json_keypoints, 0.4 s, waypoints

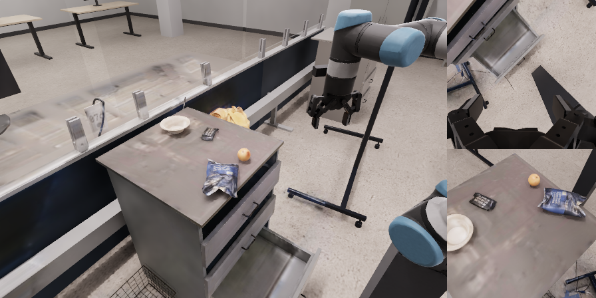R 356 -13 1101, -3 -1 -100, -72 -69 2, 85. Camera 204 724 1511, 49 -65 -59, -81 -59 -2
{"arm": {"points": [358.9, -12.6, 1221.0, 393.5, 22.9, 1099.8, 318.0, -49.9, 1102.3]}}

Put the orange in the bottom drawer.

{"arm": {"points": [541.0, -46.6, 1143.6, 588.1, -28.5, 1022.7, 489.8, -65.0, 1024.5]}}
